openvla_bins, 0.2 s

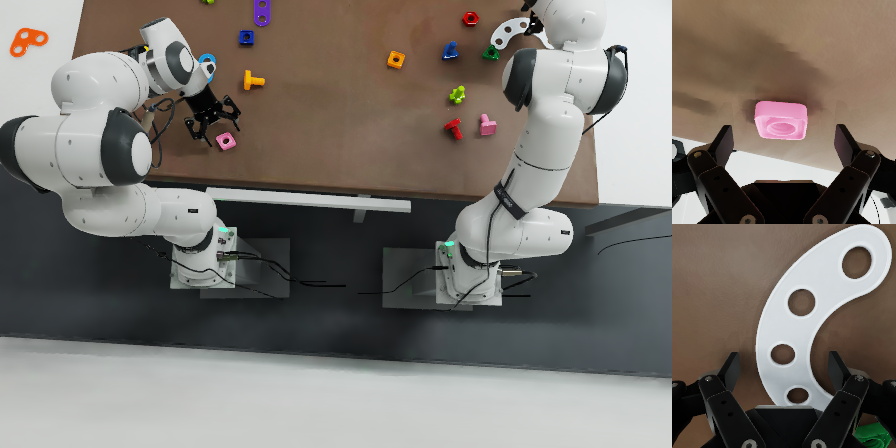R 588 -625 1314, 0 20 98, 1 98 -20, 81. L -323 -250 1232, 30 64 71, 85 -52 11, 88. Camera 1178, 0 -20 -98

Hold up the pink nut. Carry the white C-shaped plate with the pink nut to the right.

128 127 132 127 129 130 238 128 128 129 129 129 128 239
